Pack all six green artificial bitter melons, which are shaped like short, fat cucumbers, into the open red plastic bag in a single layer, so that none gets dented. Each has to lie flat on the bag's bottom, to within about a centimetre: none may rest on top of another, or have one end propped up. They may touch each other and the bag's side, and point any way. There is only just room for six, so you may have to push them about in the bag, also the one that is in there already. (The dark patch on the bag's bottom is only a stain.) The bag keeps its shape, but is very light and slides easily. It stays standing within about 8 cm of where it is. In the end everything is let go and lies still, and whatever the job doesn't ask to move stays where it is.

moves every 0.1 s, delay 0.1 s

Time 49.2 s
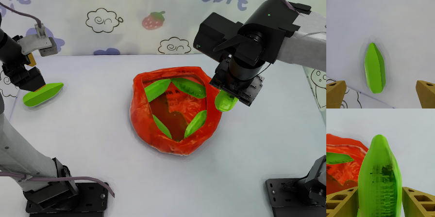C562 R544622328518596522581499442048 L416633345521597509552496415085

R501504500 L487501503502502501500
R502503499 L489499503
R502503499 L492498503
R502503498 L493496504
R502503498 L493495504
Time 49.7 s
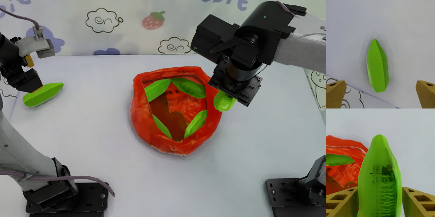C562 R544622329518595524581499441048 L415634345521597508551496414085

R502503498 L493495504
R501502499 L494495504
L495496503
L498497502
L499498501
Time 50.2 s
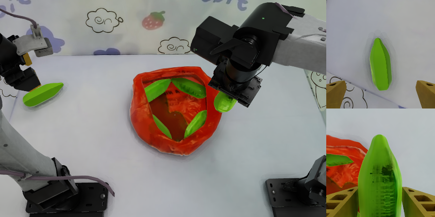C562 R544623328519595523581498441048 L413633347520597510551498414085

hold
hold
hold
R486497504502502503490 L501511497506497501500
R472493509504505506490 L502522494512495502500
R471491511505505507490 L507520486509495500500
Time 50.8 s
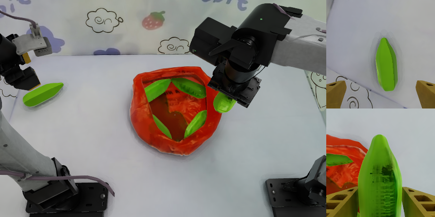C562 R543624328520595523581498441048 L411636348518597516551504414085

R466489513506508509490 L510506486505496498500
R464490512506509509490 L508496494503497498500
R458492513506511509490 L506495496502497498500
R457494513506511509490 L505496496502498499500
R457494514507512508490 L505496496
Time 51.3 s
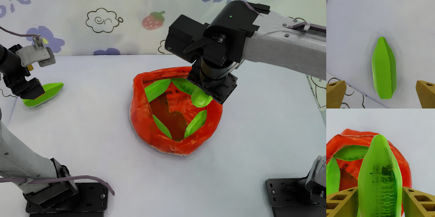C562 R527624333515595526575507434048 L412640346517596520553508416085

R459494513507512508490 L505496496
R460496513507513507490 L504497497
R461499513507513507490 L503498498
R470512510506511505490 L501510499504498500500
R479524507504509503490 L499520499507497501500
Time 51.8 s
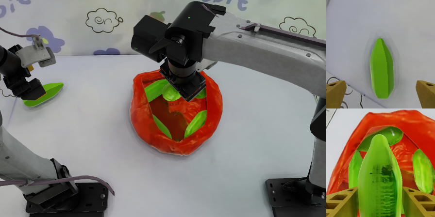C562 R513627337512594530566515426048 L413639345517596523555511417085

R488518505503507501490 L500518496504497500500
R496523503502504500490 L501521496503497500500
R498529502 L499524500506497501500
R499535501 L499533498502498499500
R498537501 L501539496497499497500
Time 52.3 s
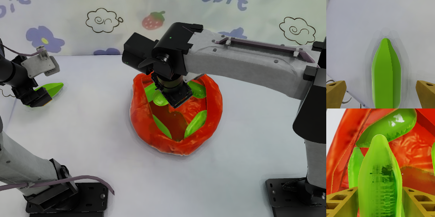C562 R508639339512594533561519423048 L412650346513593535558521421085

R496538501 L500536499496500497500
R496539501 L502535496494500497500
R498533501 L502524496495500497500
R500527501 L501516497496500498500
R501516501 L501512497497500498460
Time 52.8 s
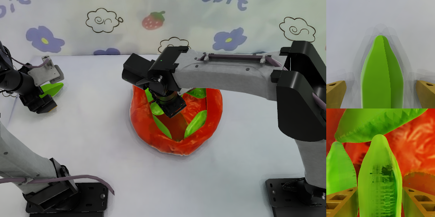C562 R506654339512594532561519423048 L412658346515593533558519421085

R501508501 L501511497497500499460
R501504501500501499514 L501511497497500499476
R500503501500501499508 L501512497497500499492
R498478502502501503500 L499489501500500500493
R495453502504501506500 L497466504503500502493
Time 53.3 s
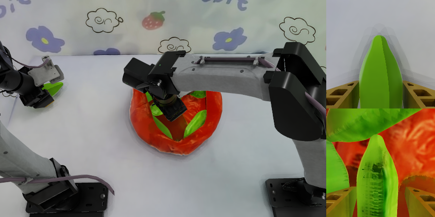C562 R506656339513594532561518423055 L411658347515593534559519421047

R497431496500500505500 L499448502504500503490
R496409493498500506500 L498431505507500505490
R490423497500500510500 L495444509508500506490
R495438501501501511500 L497459506506500504490
R509450500499501506500 L502471498502501502490
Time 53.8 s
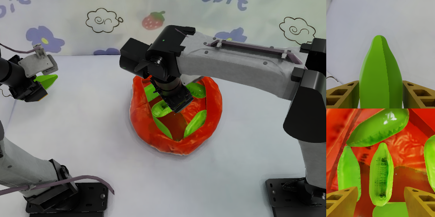C562 R509636336516595529561513422055 L413643344515593534559519422047

R517450501498501503500 L504470495501501501490
R510453503500501506500 L500469502504501503490
R517459505501500506500 L497474507505501504490
R528467502499500504500 L497481507504501504490
R528474500 L497485506504501503490
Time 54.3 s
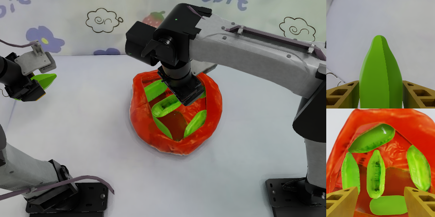C562 R516626336519595525561509421055 L415639341517594530559515421047

R533479500 L497485506504501503490
R536482500499498502500 L497485506504501503490
R541482500 L497485506504501503490
R542481502500498503500 L498487505503501503490
R543482501500498503500 L499491503502501502490
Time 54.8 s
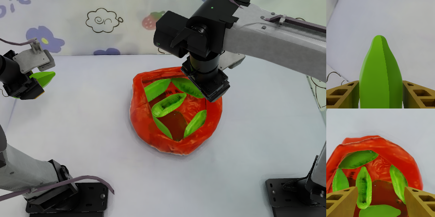C562 R532623335522595523560505420055 L414636342515593533559518421047

R543484501499498502500 L500496501
R542486500 L510493499499500501490
R541486500499498502500 L520487497497500501490
R542486500499497502500 L527480497
R542486500500497502500 L528477497498497500490
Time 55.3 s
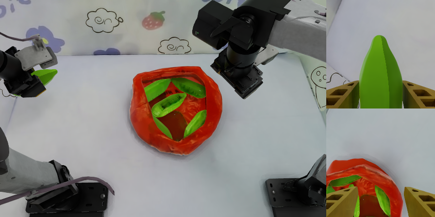C562 R550620336523595520559503420055 L420631341515594531557517420047

R542487500500497502500 L528478496498495499490
R541487500500497501500 L528479496497493499490
R541488500500497501500 L529481496497493498490
R542489499500496501500 L530482496497493498490
R542489499499496501500 L531486496498493498490
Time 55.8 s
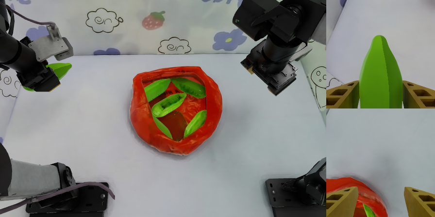C562 R568618336525595518559501419055 L434622338517595528558513420047

R542490500499496500500 L533488495497492498490
R535493500498495500500 L534492494497492498490
R530495499498495500500 L534494495497492498490
R517495498499495501500 L534497494497491498490
R508494498500496502500 L535499494496491498490
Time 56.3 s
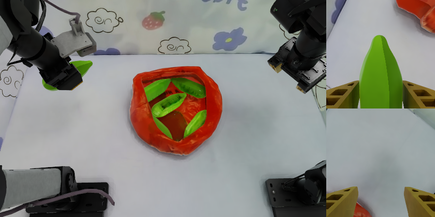C562 R583617336527595515559496420055 L450618336519595526560510421047

R502494498501497503500 L535499494496491498490
R501494498502498503500 L534500494496491498490
R501494498502499503500 L535501494496491498490
R501494498502499503500 L534502495495491498490
R500495499 L523502498496492499490
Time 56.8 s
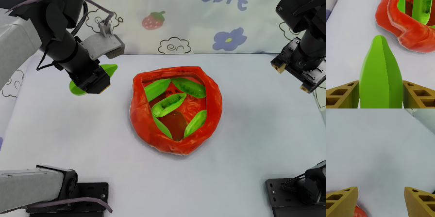C562 R583616336525595516561497421055 L467617332521595522563504422047

R500497500 L519503500497492499490
R499499500 L518505500497493500490
L519505500497494500490
L517504502498495500490
L511508504498495500490
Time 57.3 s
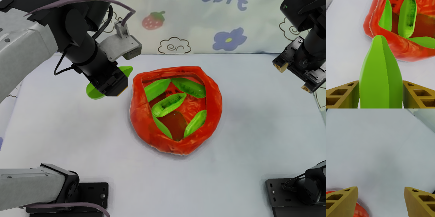C562 R583616336524596517562498422055 L475616330523595522566501425047

L507512504498495500490
L504515504498495501490
L503518501496496502490
L502521498495497503490
L502524498495497503490
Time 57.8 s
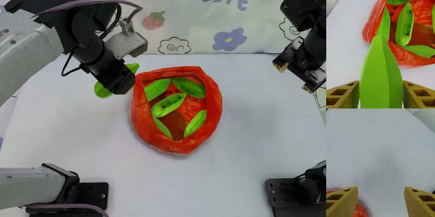C562 R583616336524596517562498422055 L478615331525594524568501427047

L501523498495497503490
L499521498495497503490
L498518498495498503490
L497517498496498503490
L497517498496499503490
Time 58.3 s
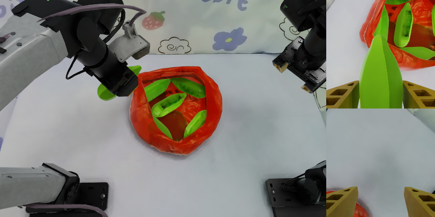C562 R583616336524596517562498422055 L479617331525594524569500428047

L497517498496499503490
L498513499496499503490
L499507500498499502490
L499503500
hold
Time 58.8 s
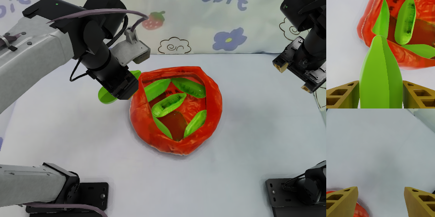C562 R583616336524596517562498422055 L479621330522595521570499429047

hold
hold
hold
L514494503502500499490
L529490506503501498490
L527489507503500498490
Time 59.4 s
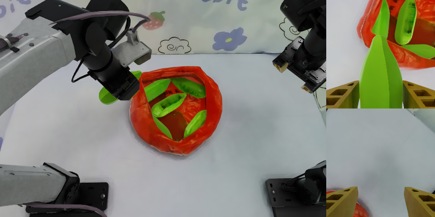C562 R583616336524596517562498422055 L482622330522595520569500427047

L531489508503498497490
L536490506503498497490
L543492506502498497490
L544493505501497498490
L544494505501497498490
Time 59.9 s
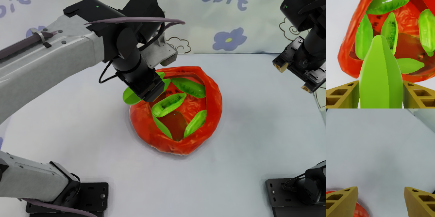C562 R583616336524596517562498422055 L497622329524595520567499426047

L544493506502496498490
L544494506502496498490
L544495506502497497490
L543501506502497497490
L541506505501497498490
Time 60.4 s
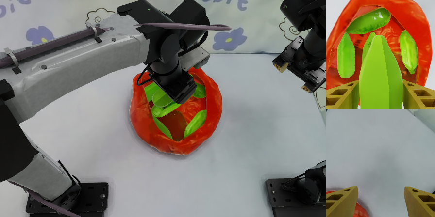C562 R583616336524596517562498422055 L515623329525595520567498426047

L526519503500497500490
L511528502499497501490
L500531500499498502490
L495540497498498504490
L497544498498499503490
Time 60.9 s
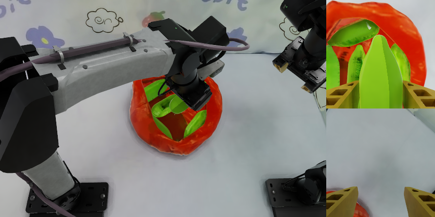C562 R583616336524596517562498422055 L522634329526595520568497427047

L497545498499499503490
L497545498499499503490
L497539497499500503490
L497534498498500503490
L497521499
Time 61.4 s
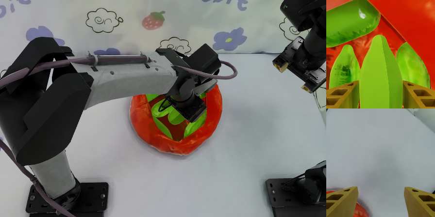C562 R583616336524596517562498422055 L522650328524595520568498427046

L498512499
L499505500500500501514
L499505500500500500509
L503480503502500498505
L506456506504500496500
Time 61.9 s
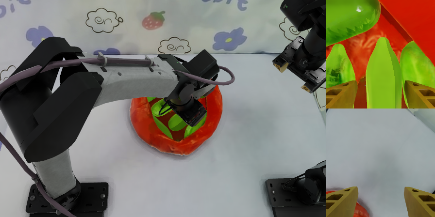C562 R583616336524596517562498422055 L522653328523595519568498427055

L500436511505499495500
L499420519508499493500
L491419515507500493500
L484425512505501494500
L477440508504502495500
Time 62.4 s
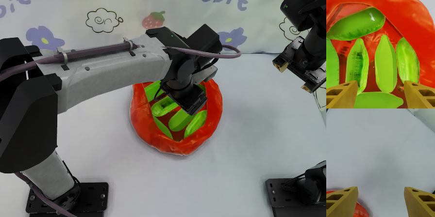C562 R583616336524596517562498422055 L517631329523595520570499428055

L475451507504503495500
L468469503502503497500
L464482500501503499500
L474489498500503499500
L472492495499503500500
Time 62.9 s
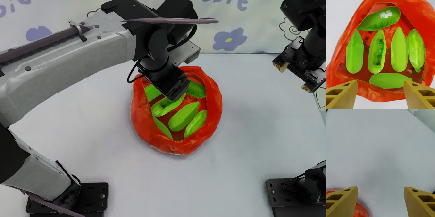C562 R583616336524596517562498422055 L504621331523595522571499429055

L469490497500503499500
L462487497501503499500
L463484498501504499500
L476487497501504499500
L479491498501504499500
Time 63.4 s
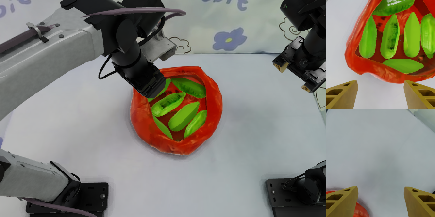C562 R583616336524596517562498422055 L491618331522595522571500430055

L480494497500504499500
L478494497500503499500
L482493497500503499500
L489493497500504499500
L491494497500503499500
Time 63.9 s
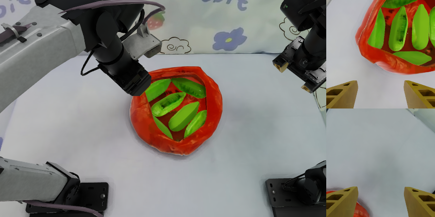C562 R583616336524596517562498422055 L484617331522595521570500429055

L491494497500503499500
L490494498
L490493498
L490493497
L490493497
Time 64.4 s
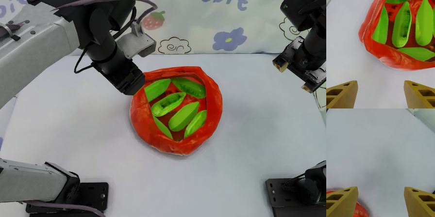C562 R583616336524596517562498422055 L481617332521596521570500429055

L493494497
L496495496
L498496496
L498496496
L498496496
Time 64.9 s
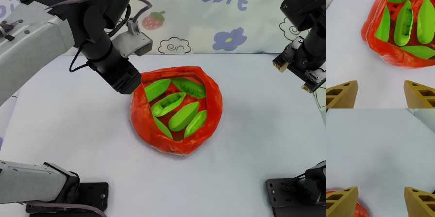C562 R583616336524596517562498422055 L480616332521595521569500428055

L498496496
L498496497
L499498498
hold
hold
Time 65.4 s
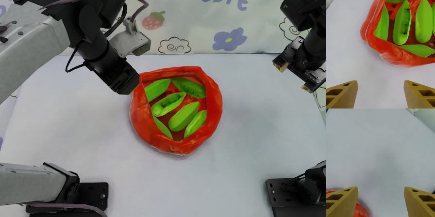C562 R583616336524596517562498422055 L479615331523595521568499427055

hold
hold
hold
hold
hold
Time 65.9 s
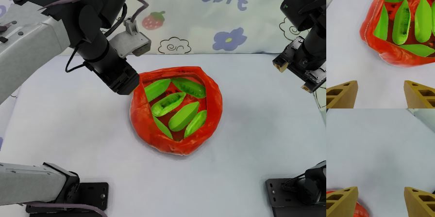C562 R583616336524596517562498422055 L479615331523595521568499427055

hold
hold
hold
hold
hold
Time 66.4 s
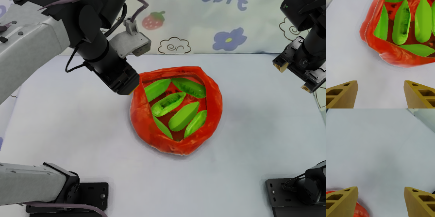C562 R583616336524596517562498422055 L479615331523595521568499427055

hold
hold
hold
hold
hold
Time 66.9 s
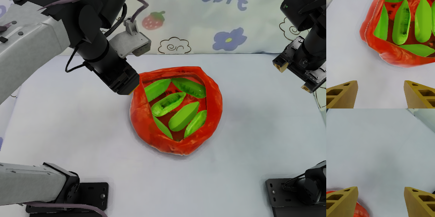C562 R583616336524596517562498422055 L479615331523595521568499427055

done
